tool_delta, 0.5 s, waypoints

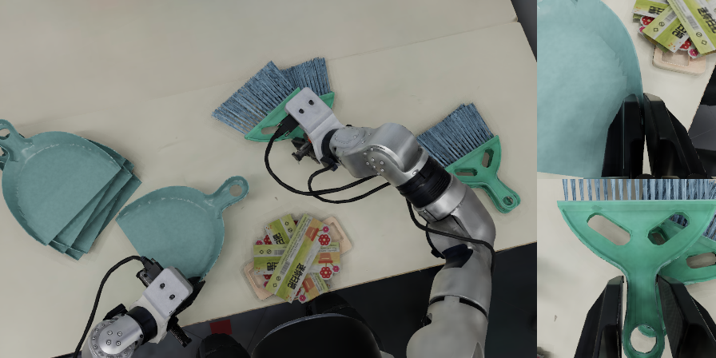R 54 868 315, -43 80 42, 71 1 70, 24. L -108 871 79, 59 61 53, 68 -3 -74, 4. Camera 937, 0 96 27, 100 0 0

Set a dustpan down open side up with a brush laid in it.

R502468507521501470485 L456506518499495503496
